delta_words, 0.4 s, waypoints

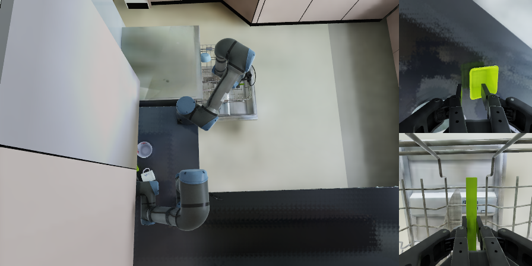R 312 1877 798, 0 100 0, 4 0 -100, 16. L -418 1516 36, -17 93 32, -44 -36 82, 32. Camera 2418, 0 98 20, 100 0 0

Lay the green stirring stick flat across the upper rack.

R left 1 down 17 away 2 tipaway 0 close 15 L left 3 down 21 away 7 tipaway 0 open 1
